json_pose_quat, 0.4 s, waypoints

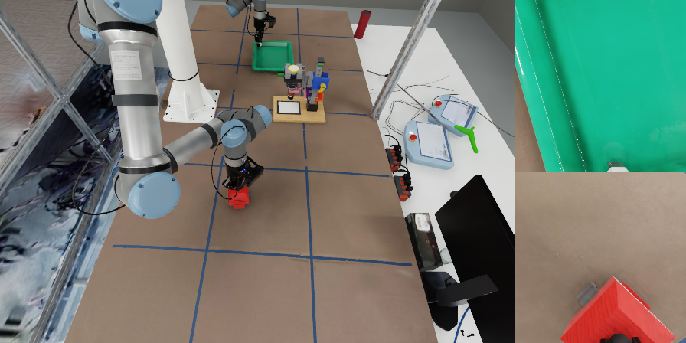R 310 -571 121, -1 0 -100, -58 -81 1, 23. L 327 593 40, 0 0 -100, -26 -97 0, 28. Camera 410 -1103 1005, -3 57 -82, 100 6 1
{"right": {"position": [0.310, -0.571, 0.121], "rotation": [0.002, 0.952, -0.307, -0.002], "gripper": 0.023}, "left": {"position": [0.327, 0.593, 0.040], "rotation": [0.001, -0.992, 0.129, 0.000], "gripper": 0.028}}

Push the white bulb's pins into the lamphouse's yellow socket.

{"right": {"position": [0.316, -0.451, 0.190], "rotation": [-0.169, 0.953, -0.250, -0.006], "gripper": 0.000}, "left": {"position": [0.326, 0.558, 0.122], "rotation": [-0.038, -0.982, 0.177, -0.052], "gripper": 0.000}}
